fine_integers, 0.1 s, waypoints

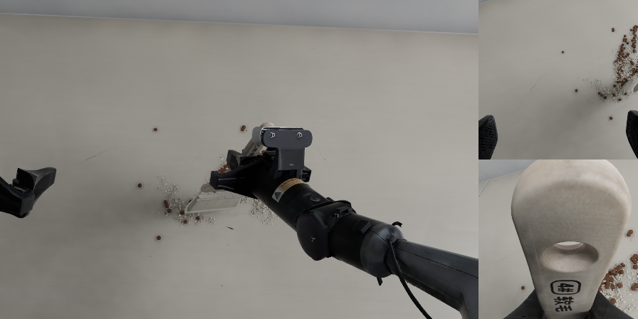R 325 5 163, 67 52 -52, 30 -84 -45, 19. L 236 285 304, 62 -24 -74, -37 -93 0, 98. Camera -9 -11 835, 44 2 -90, 5 -100 0
32536,520,16298,-23346,-1191,-10758,1915,23634,28546,30398,27681,-5261,10615,9849

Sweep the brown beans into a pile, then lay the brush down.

33346,2372,15742,-24261,-882,-8224,0,23634,28518,30391,27792,-5088,10651,9893
